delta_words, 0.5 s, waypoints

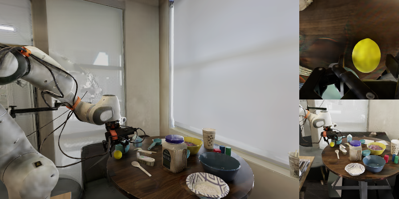R -182 362 810, 7 98 19, -90 15 -41, 73. Camera 390, 0 6 100, 100 0 0

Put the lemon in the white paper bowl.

R right 1 down 3 near 5 tipaway 0 close 68
